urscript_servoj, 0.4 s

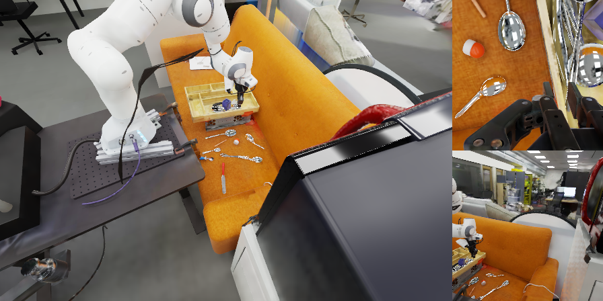R joints 16 62 -2 -96 3 156 36, 593 155 198, -5 -1 -100, 43 90 -3, 21. Camera 78 -663 1038, 27 52 -81, 89 -46 0
servoj([0.2812, 1.0903, -0.0299, -1.6785, 0.0515, 2.7168, 0.6314])
rq_move(193)

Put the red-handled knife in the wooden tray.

servoj([0.2412, 0.9679, -0.0323, -1.9524, 0.1568, 2.8851, 0.7384])
rq_move(180)
